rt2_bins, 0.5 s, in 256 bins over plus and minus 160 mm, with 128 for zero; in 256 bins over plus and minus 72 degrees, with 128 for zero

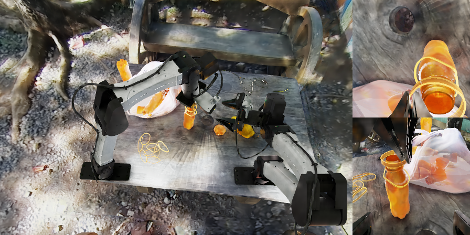R 210 -148 163, 34 91 -22, 94 -35 -2, 76. L 243 -36 171, 11 -15 -98, -81 56 -18, 5. Camera -189 11 878, 46 2 -89, 3 -100 -1

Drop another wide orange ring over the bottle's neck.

0 128 128 128 128 128 128 60 128 128 127 128 128 128 250
